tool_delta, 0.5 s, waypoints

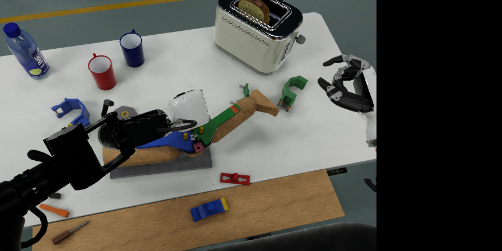R 257 489 370, -87 -45 22, 39 -32 86, 26, tips -58 125 175, -65 175 194, -64 126 142, -82 132 131, -102 138 120. L 0 705 384, -6 97 25, 93 -4 36, 11, tips 20 129 182, 22 178 192, 28 136 142, 50 141 136, 71 145 129. Camera 867, 0 89 46, 100 0 0

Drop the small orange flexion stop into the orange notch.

R500500500500500500505t500500500i500499500 L495500512500500500489t500500500m500500500r500500500
